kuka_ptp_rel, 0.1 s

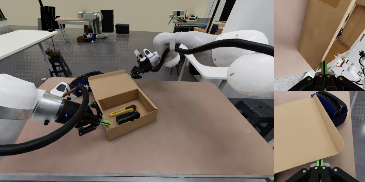R joints 9 56 20 -60 45 115 -102, 678 53 75, -20 82 -53, 97 23 0, 0. L joints -40 -27 6 -166 -96 150 8, 312 118 99, 19 -77 -61, 64 -37 67, 0. Camera 28 15 484, 78 -3 -62, 0 -100 4

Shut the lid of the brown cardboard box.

R: PTP_REL {A1 -0.64, A2 -2.98, A3 0.25, A4 -2.36, A5 0.02, A6 -0.47, A7 0.62}
L: PTP_REL {A1 0.00, A2 -0.04, A3 0.00, A4 -0.01, A5 0.05, A6 0.01, A7 -0.06}
L: GRIP(0.2)
